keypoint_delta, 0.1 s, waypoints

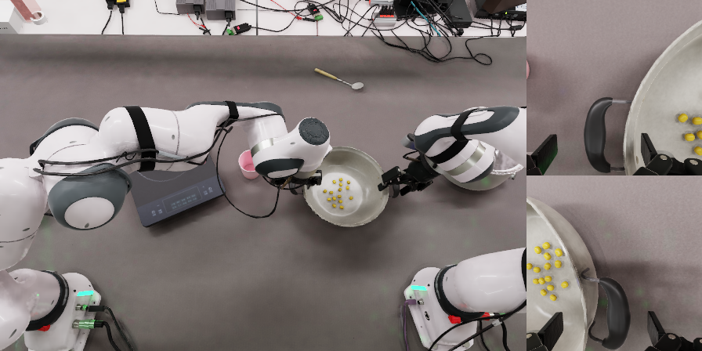R 417 974 368, -41 90 -17, 91 41 -2, 89. L 114 973 381, -2 100 2, 100 2 -1, 89. Camera 1036, 2 92 39, 100 -2 0

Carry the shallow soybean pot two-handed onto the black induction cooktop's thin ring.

R494507508499497496498500502 L501504499506498497506502494
